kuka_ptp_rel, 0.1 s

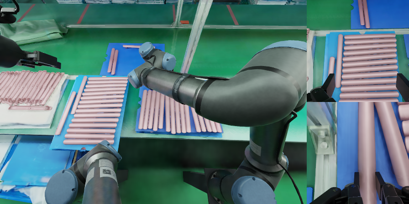R joints -46 -126 -85 -78 72 137, 580 -65 40, -1 -43 -90, -100 1 0, 25. L joints -45 -54 -111 -84 70 41, 378 390 410, 48 -1 -88, -2 -100 0, 88. Camera 77 9 733, 46 2 -89, 3 -100 -1

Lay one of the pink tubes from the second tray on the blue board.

R: PTP_REL {A1 0.24, A2 1.24, A3 0.78, A4 -1.92, A5 -0.04, A6 -0.36}
R: GRIP(0.1)
